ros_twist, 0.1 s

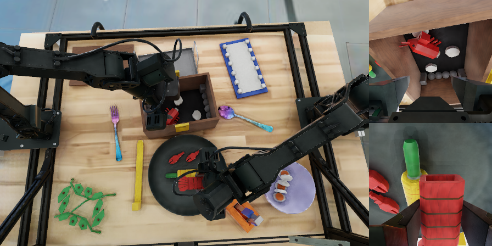R -196 -43 67, 1 44 -90, -100 0 -1, 35. L 35 31 114, -5 -47 -88, 100 -7 -1, 71. Camera -201 -3 748, 27 -1 -96, -5 -100 0

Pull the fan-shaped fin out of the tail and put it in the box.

right_twist: {linear: {x: 0.000, y: 0.000, z: 0.000}, angular: {x: 0.00, y: 0.00, z: 0.00}}
right_gripper: {position: 0.000}
left_twist: {linear: {x: -0.217, y: 0.001, z: 0.091}, angular: {x: -0.21, y: 0.03, z: 0.01}}
left_gripper: {position: 0.065}
